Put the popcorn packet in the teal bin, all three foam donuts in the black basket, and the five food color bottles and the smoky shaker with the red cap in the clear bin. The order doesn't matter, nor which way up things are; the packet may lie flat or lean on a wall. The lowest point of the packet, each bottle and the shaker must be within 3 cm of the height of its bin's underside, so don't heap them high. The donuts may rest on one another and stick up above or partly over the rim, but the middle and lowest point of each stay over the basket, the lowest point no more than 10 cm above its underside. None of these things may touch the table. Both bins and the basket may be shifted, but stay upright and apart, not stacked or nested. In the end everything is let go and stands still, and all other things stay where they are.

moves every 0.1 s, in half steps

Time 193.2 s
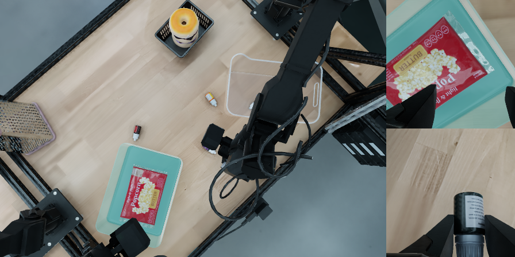C585 R527653240474586456410495543018 L460634193508600498420506440041

R583452632531482488490
R579458635528484489490
R570466631526486491490
R558476617521488492490
R543482589516490494490
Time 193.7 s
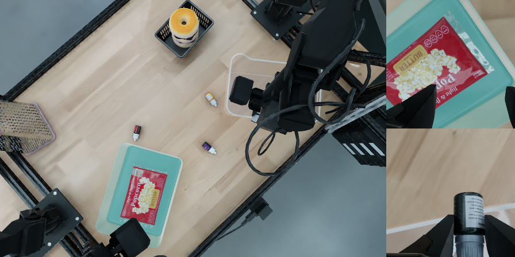C585 R544643271486595473405495531018 L461634193508600498420506440041

R526490555509494496490
R510496522
R503500505
hold
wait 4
R514532517511494497490
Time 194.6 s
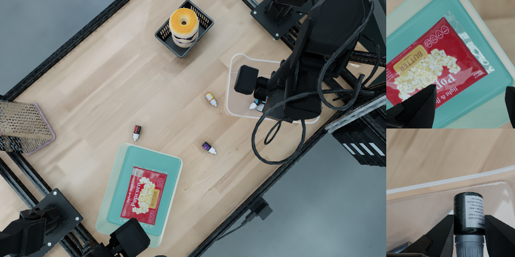C585 R546643276488596476404495528018 L461634193508600498420506440041

R547598561534480489490
R569642605553468482490
R560616603547474482490
R529550552521488492490
R505510510
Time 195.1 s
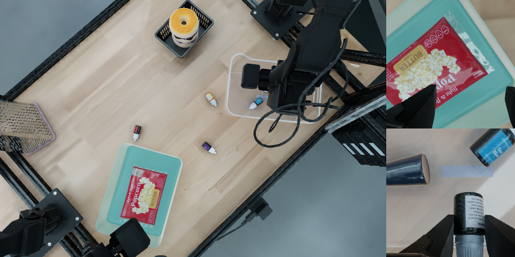C585 R557664294500600504401500511018 L461634193508600498420506440041

hold
hold
hold
hold
R500506500
R500510500
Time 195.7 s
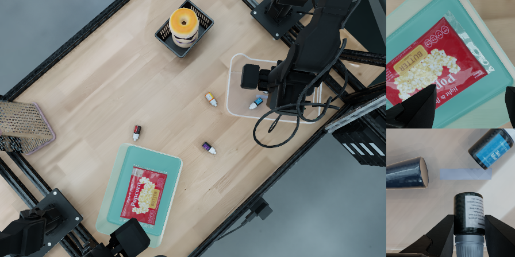C585 R557665293500600503401500511018 L461634193508600498420506440041

R502510501
R500508500
R500506500
R500506500
R500504500500500500523
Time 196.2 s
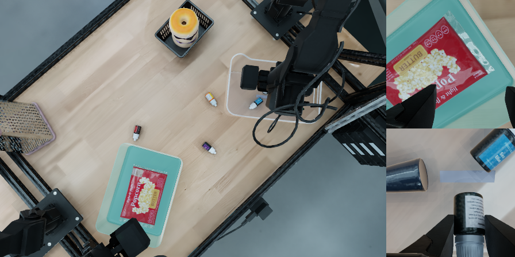C585 R557666293500600503401500511019 L461634193508600498420506440041

R500500500500500500523
R500496500500500500519
R500496500
R500484500
R500474500
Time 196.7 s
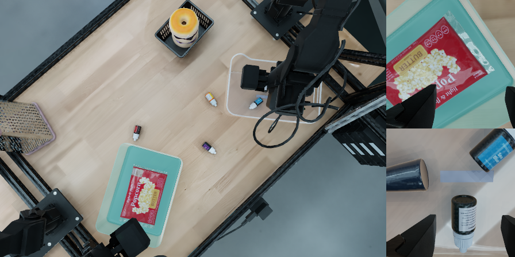C585 R557664293500600503401500511039 L461634193508600498420506440041

R499482498
R501494498
hold
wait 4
R494494492
R483478472497502497500
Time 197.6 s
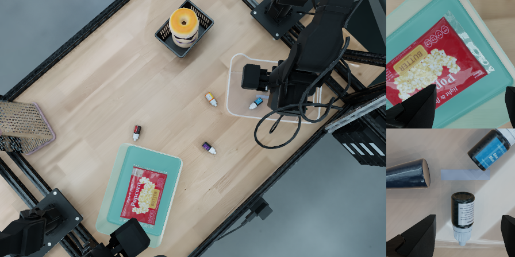C585 R556662292500600503401500512039 L461634193508600498420506440041

R467456447491502495500
R452436430487504494500
R439424424483504493500
R429418428483506493500
R427418437483504495500
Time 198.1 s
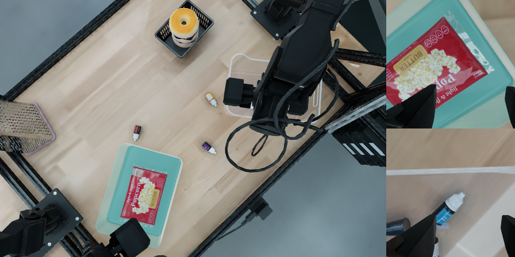C585 R542645275505599490401507516039 L461634193508600498420506440041

R430428453484504497500
R443442467488502499500
R464466481494502498500
R485486494
hold
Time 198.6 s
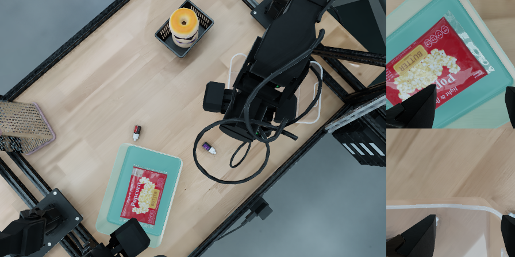C585 R532636268506598483402509517039 L461634193508600498420506440041

R502504501
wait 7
R484506491496500499500
R437520467487502501500
R371540444477506502500
R310560439469508506500
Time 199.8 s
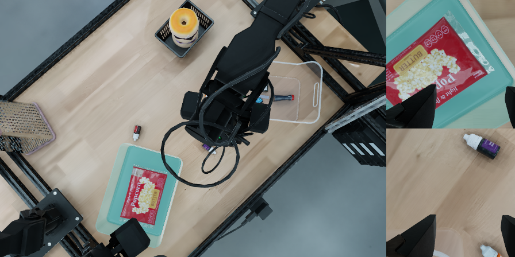C585 R515642261506596473402511519039 L461634193508600498420506440041

R269574458465508513500
R255582492463508519500
R269580523469506520500
R314566538475506520500
R384542533485504515500
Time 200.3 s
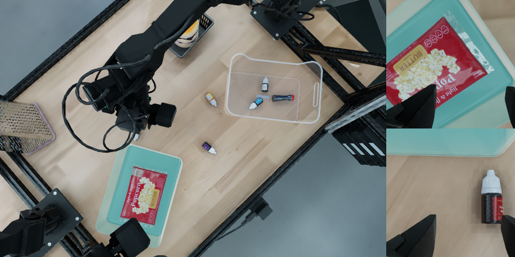C585 R463662263491586449403504523039 L460634193508600498420506440041

R454518514494502507500
R489502501
R501498496
hold
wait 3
R499512496
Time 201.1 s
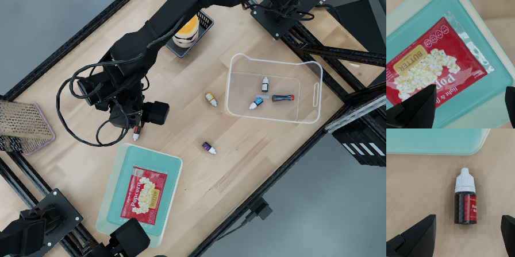C585 R460663264490585448403503523039 L460634193508600498420506440041

R496524491
R496526491
R498518491
R498516491
R497518489
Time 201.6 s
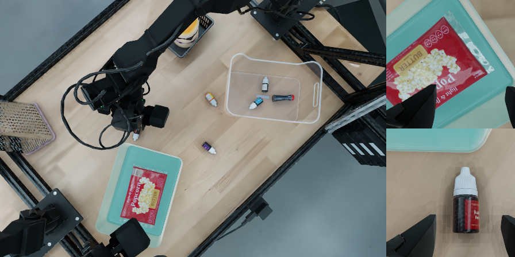C585 R459669262490585448403503523039 L460634193508600498420506440041

R497516489
R499514489
R498514491
R498508493
R497504495
